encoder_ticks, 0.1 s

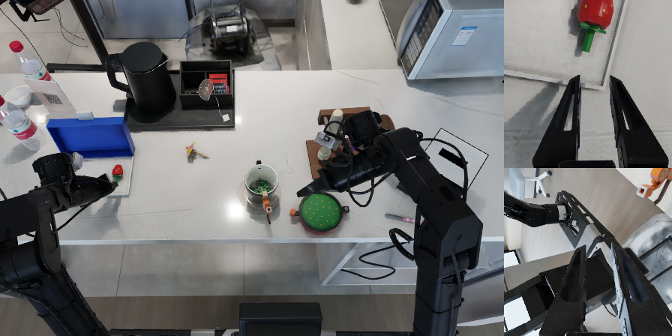R joints 19 123 -116 69 53 2, 321 -79 225, -16 80 -58, 34 -51 -79, 20. L joints 21 119 -64 4 -24 -11, 415 416 53, 54 -22 -81, 29 -86 42, 22. Camera 2 28 918, 48 1 -88, 1 -100 0
2264,3442,725,2832,2655,2068,20,2281,3401,1325,2095,1771,1928,22

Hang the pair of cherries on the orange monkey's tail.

2264,3442,725,2832,2655,2068,19,2316,3411,1311,2093,1782,1998,22
